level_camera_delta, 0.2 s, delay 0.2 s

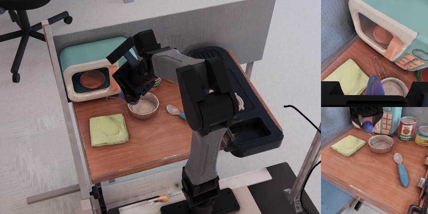R -80 899 864, -54 75 37, 56 -1 83, 37. Camera 999, 0 74 68, 100 0 0

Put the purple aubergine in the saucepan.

R534508533497474499487
